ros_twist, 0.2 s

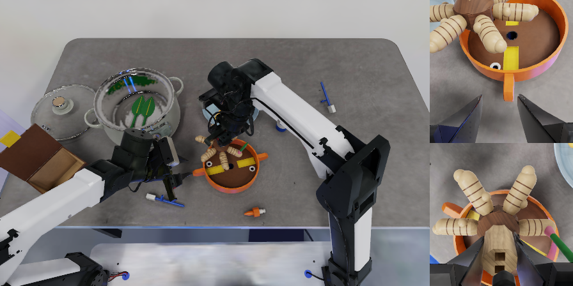R 326 -25 139, -4 20 -98, 67 -72 -18, 26. L 269 80 95, 32 -64 -70, -94 -32 -13, 35. Camera -3 3 739, 47 0 -88, -2 -100 0

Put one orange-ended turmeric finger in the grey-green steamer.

right_twist: {linear: {x: 0.072, y: 0.061, z: 0.036}, angular: {x: 0.58, y: -0.01, z: 0.21}}
right_gripper: {position: 0.000}
left_twist: {linear: {x: 0.002, y: 0.020, z: 0.098}, angular: {x: 0.48, y: -0.38, z: 0.36}}
left_gripper: {position: 0.036}
